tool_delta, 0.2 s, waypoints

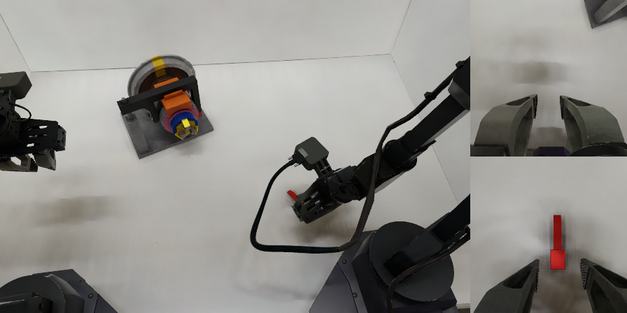R 155 659 335, -23 91 35, 83 0 55, 37. L -353 509 328, -3 99 15, 99 1 13, 27. Camera 715, -1 83 56, 100 1 0

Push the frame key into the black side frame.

R495499512500501500501 L500500500500500500501
